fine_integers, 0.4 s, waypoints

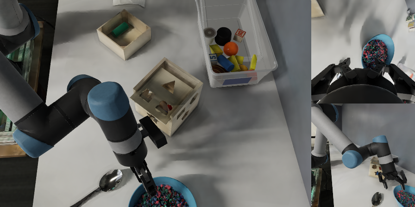R 519 -442 72, 21 -40 -89, 40 -79 46, 83. Camera 542 -604 841, 2 45 -89, 100 -6 -1
51879,-44210,7237,26041,6242,1557,8326

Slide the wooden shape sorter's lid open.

51380,-43130,10314,26050,6242,1551,8457
